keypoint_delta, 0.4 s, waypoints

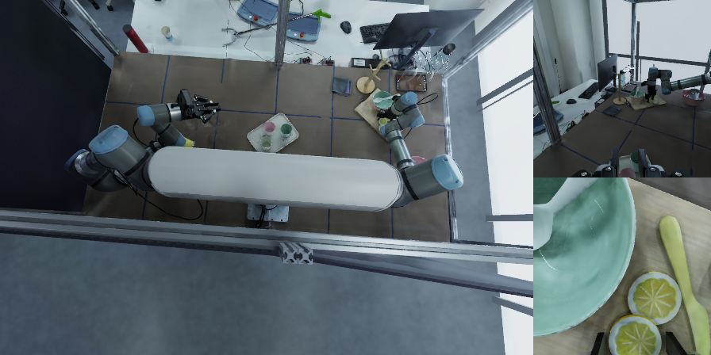R 805 1552 679, 0 100 0, 91 0 -43, 69. L -220 1026 516, 82 44 35, 40 0 -92, 24. Camera 1581, 1 98 18, 100 -1 0

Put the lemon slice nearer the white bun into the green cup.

R500503500496500502504500498 L500500500498500504502500496
